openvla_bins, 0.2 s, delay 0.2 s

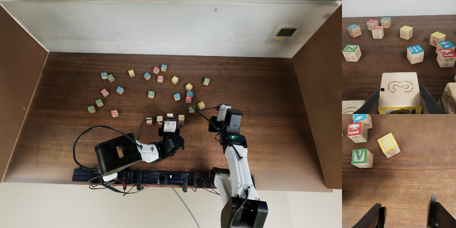R 217 25 862, -12 -32 94, 99 7 15, 43. L -5 22 892, 2 -82 57, 100 2 -1, 30. Camera 933, 0 -36 -93

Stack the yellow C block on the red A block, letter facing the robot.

128 128 128 128 128 128 111 128 130 132 128 128 128 47
